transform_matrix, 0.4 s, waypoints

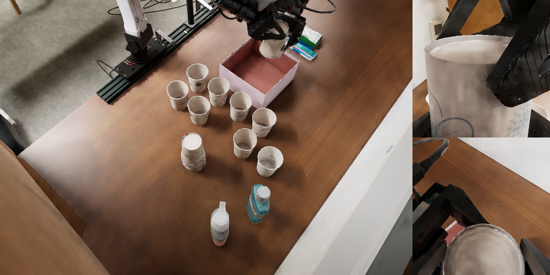R 406 -74 303, 59 55 -59, 69 -73 0, 54. L 403 -71 250, 23 -97 -1, -97 -23 2, 67. Camera 665 -661 871, -30 35 -89, 76 65 0
right matrix: 0.426 0.686 0.590 0.406 0.405 -0.728 0.553 -0.074 0.809 0.003 -0.588 0.303; gripper: 0.054
left matrix: 0.026 -0.974 0.226 0.403 -0.008 -0.226 -0.974 -0.071 1.000 0.023 -0.013 0.250; gripper: 0.067

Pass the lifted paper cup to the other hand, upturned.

right matrix: 0.429 0.690 0.583 0.406 0.404 -0.724 0.559 -0.074 0.808 -0.004 -0.589 0.303; gripper: 0.092
left matrix: 0.026 -0.972 0.235 0.405 -0.008 -0.235 -0.972 -0.071 1.000 0.023 -0.013 0.250; gripper: 0.062
